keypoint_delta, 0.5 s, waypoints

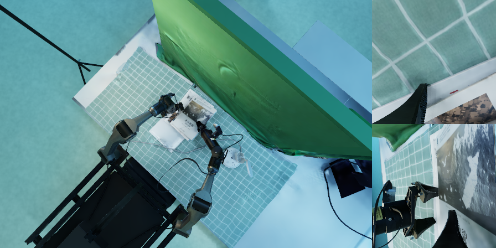R 91 982 82, -37 61 70, 42 78 -46, 52. L -83 1076 187, 7 100 -4, 95 -5 32, 100. Camera 1096, 0 100 9, 100 0 0

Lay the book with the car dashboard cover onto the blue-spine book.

R473477511494490499488488510 L510512480502503481489496492
